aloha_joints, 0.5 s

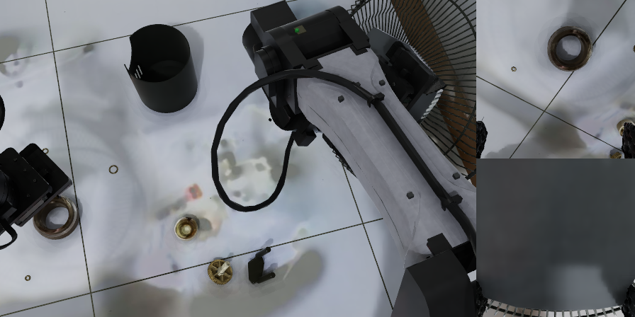R joints 13 103 88 -83 53 -9, 327 -245 201, 8 -80 -59, 38 -52 76, 92. L joints 7 92 81 -74 0 -29, 299 218 151, 8 1 -100, 58 -81 4, 93. Camera 72 3 787, 37 -7 -93, -18 -98 0
[0.126, 1.607, 1.405, -1.283, 0.001, -0.509, 0.99, 0.218, 1.802, 1.541, -1.454, 0.931, -0.155, 0.98]

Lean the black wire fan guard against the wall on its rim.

[0.126, 1.607, 1.405, -1.283, 0.001, -0.509, 1.00, 0.174, 1.916, 1.439, -1.327, 1.169, 0.103, 0.83]
